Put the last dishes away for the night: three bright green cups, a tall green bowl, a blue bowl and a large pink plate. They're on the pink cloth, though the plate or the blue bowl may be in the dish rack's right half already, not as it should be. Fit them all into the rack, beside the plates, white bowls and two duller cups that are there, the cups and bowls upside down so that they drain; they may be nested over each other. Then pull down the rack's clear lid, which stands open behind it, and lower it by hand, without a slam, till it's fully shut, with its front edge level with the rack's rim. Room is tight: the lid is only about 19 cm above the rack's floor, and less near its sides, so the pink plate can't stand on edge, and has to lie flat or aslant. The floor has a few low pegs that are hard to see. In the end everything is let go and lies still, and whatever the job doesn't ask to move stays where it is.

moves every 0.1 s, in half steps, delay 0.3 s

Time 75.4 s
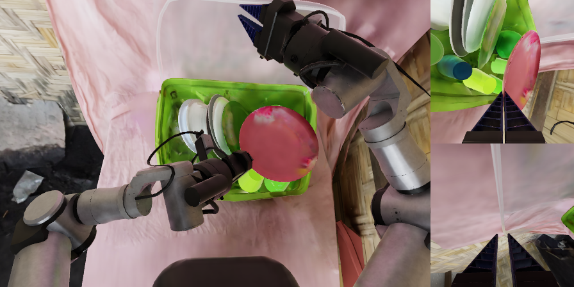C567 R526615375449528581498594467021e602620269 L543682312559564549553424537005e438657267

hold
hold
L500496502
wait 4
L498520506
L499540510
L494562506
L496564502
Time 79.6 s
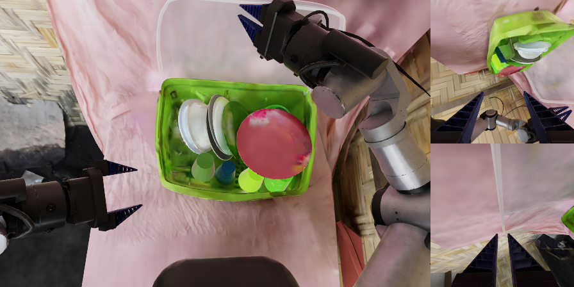C567 R526615375449528581498594467021e602620269 L471665288574558534481470594079e392658214

hold
hold
hold
R493504511
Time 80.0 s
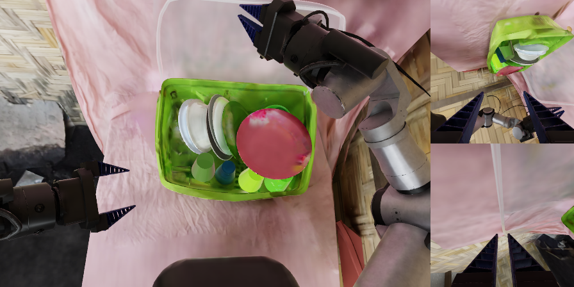C567 R526615375449528581498594467021e601620270 L468664288574558534478473594079e392658212

R485508519498498498500
R478510530
R477510536
R479512534
R484508529
R490504521500502500495
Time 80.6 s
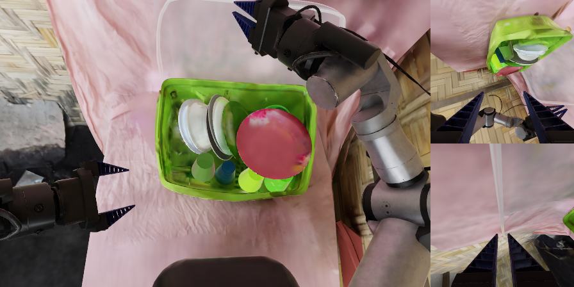C567 R523617379448529580499594466021e597620273 L468664288574558534478473594079e392658212

R491502515500502500495
R495500508500500500495
R498498504500500500495
R502498502500500500495
